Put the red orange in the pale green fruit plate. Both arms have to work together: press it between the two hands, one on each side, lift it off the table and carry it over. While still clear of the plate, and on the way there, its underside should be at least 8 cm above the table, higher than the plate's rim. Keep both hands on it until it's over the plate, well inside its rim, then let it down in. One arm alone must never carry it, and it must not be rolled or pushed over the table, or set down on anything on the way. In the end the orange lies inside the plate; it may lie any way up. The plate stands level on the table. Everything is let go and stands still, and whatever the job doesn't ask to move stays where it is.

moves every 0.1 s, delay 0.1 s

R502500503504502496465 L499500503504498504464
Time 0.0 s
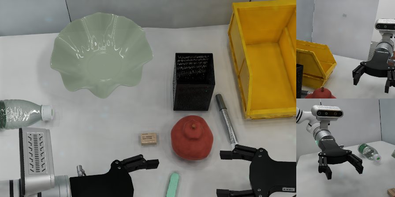C561 R528666306405528515518511598062e588613255 L504664302595526518523484404062e444613247

R504499506508503491466 L499500507508497509464
R504501504511504487477 L500503508511495514476
R504502506513505484495 L500504510513494517494
R506504510515505479500 L500505513515494521500
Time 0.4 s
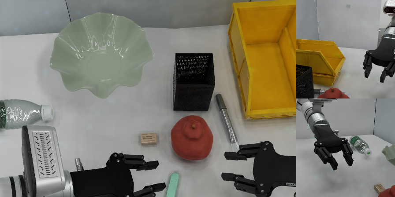C561 R531666310411540524523494597029e584617245 L502664306589538527529501404027e448617237

R508505512517505476500e505507455 L499507516516495524500e513507466
R512505515517505475500 L499508519516496526500e501503470
R516509517516505473500 L495510520515496528500
R513510517514503472500 L493512521514497528500
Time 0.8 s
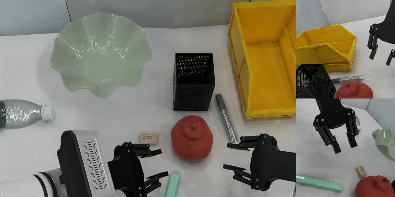C561 R533668315431560540520463591028e582620231 L503667313569559542527533410026e454620226

R511510516512503473500 L496512520513498527500e497500494
R510509515510501477500e505499496 L497510517510499523500e495499502
R509507514508500480500e505499502 L495509516508500521500
R509506511506500484500 L496507513505500516500
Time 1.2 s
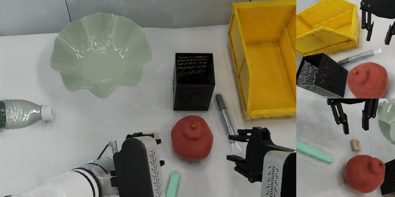C561 R537672321456573552505445583028e583620227 L501672319544572553514553416026e453620224

R504503509505499489500 L502503510504501511500e498499510
R501501505502500495500e503500503 L500502505502500506500e496499506
R498500502e505499503 L498500502
hold
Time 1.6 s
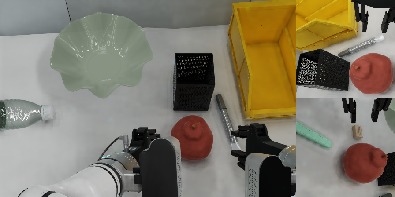C561 R538674324465576555498440580028e583620228 L501673322534575556506558419026e454620227

hold
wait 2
R496510507 L504509508
R492520514498499499500 L508519515498500501500
R488522518497499498500e503497529 L512521517496499502500e501495530
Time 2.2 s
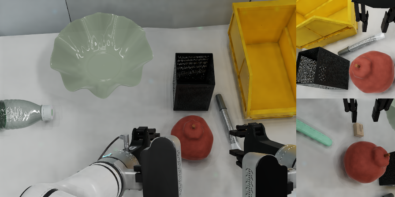C561 R538677325466576555497441581028e583620231 L501677324533576556506557418026e454620229

R484519520498498498500e505496533 L515519518497499502500e501493533
R490514516500498497500 L510514515
R492509510 L507509511499501501500
R491504505e506497512 L508504506
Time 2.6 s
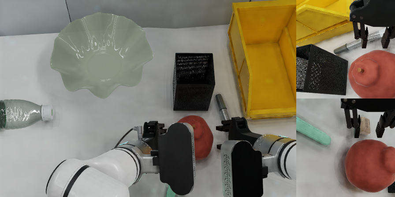C561 R533685331468579552494443582028e584619240 L505684330530579553506554416026e454618239

R490501502e510496511 L511500502e494495512
R495499502 L510499500e490495511
R494499500 L505499502
R494496500e509496508 L504496502
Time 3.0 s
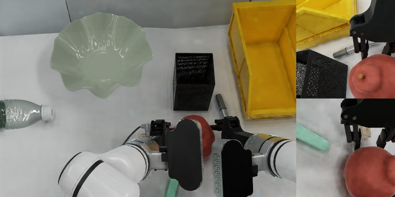C561 R531686332468579552494443582028e586618244 L508685331531580552506553415026e453616243

R495494499e514495511 L504494500
R498485502 L504485501e485493512
R497479501 L503480501e481490516
R495469500 L501470502
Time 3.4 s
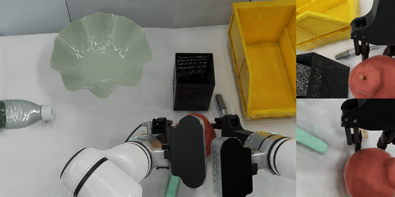C561 R531683332469579552494443582028e589616247 L509682331530580552507553415026e450615246

R496462499e517489517 L502463500
R496459499e520487520 L502460500502501499500
R497459499502498500500 L502460498e483485518
R495467497 L501468497e481484519
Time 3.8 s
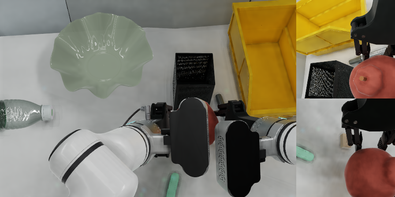C561 R530668332468579553495443582028e594613252 L508667331530579553506554416026e446612250

R494473495502499502500 L499474498502502501500
R495485496e508494506 L500486498
R497495498e507495505 L502495499
R498499500 L503498499
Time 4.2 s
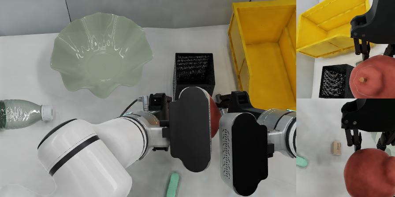C561 R529660331467577554495442581028e596611254 L507659330530579554505555417026e442608254

R497498500 L503498499
R497499499 L503499499
R497499499 L503499500
R497499499 L503499500
R498499499 L503499500
R498499499 L502499500
R498499499 L502499500
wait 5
R494499505 L496500505501501499500
R489498510502500501500 L491499511502501499500
